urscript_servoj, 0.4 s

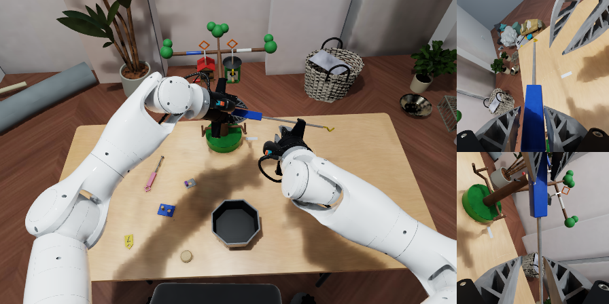R joints -38 -38 28 -116 6 54 8, 555 -137 273, 87 16 -46, 49 -31 81, 22. L joints 19 -67 -31 -65 -5 6 -57, 607 -45 287, 33 -72 -62, -81 12 -57, 22. Camera 5 -15 974, 57 1 -82, 1 -100 -1
servoj([-0.6619, -0.6579, 0.4803, -2.0167, 0.1064, 0.9494, 0.1428]) # right
rq_move(186) # right
servoj([0.3338, -1.1656, -0.5464, -1.1315, -0.0801, 0.1072, -1.0018]) # left
rq_move(186) # left

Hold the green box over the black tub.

servoj([-0.9295, -0.4229, 0.6585, -2.0645, 0.3698, 0.5363, 0.0478]) # right
rq_move(121) # right
servoj([0.4231, -1.0342, -0.5157, -1.4568, 0.0814, 0.3616, -0.7709]) # left
rq_move(255) # left
